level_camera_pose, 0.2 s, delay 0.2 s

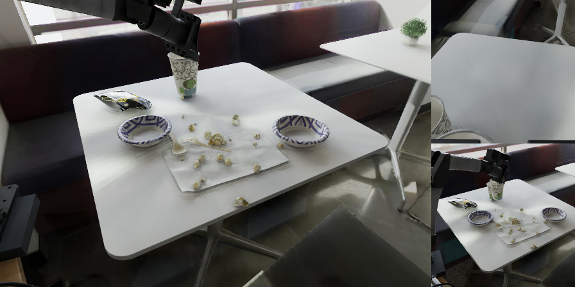R -63 249 756, 56 48 68, 73 12 -68, 5. Camera 443, -1 58 82, 100 2 0
R484562439556548568573512432005

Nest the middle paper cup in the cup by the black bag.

R478552449552545572577512437003
